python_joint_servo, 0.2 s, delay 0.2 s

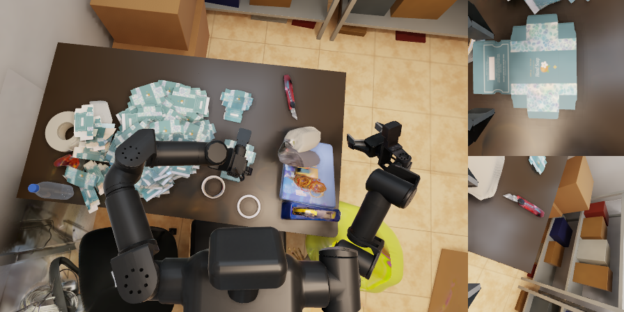R joints -3 -22 -28 -117 14 56 66, 466 -427 198, 75 32 -57, 39 -92 0, 107. L joints -84 25 -114 -103 154 19 66, 331 22 62, 1 2 -100, -26 -97 -2, 87. Camera 156 21 1220, 19 1 -98, 1 -100 0
right.servo_j([-0.047, -0.381, -0.492, -2.034, 0.240, 0.975, 1.156])
right.gripper.move(0.107)
left.servo_j([-1.466, 0.437, -1.986, -1.795, 2.685, 0.336, 1.151])
left.gripper.move(0.087)

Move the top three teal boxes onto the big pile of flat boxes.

left.servo_j([-1.449, 0.431, -1.998, -1.775, 2.662, 0.337, 1.132])
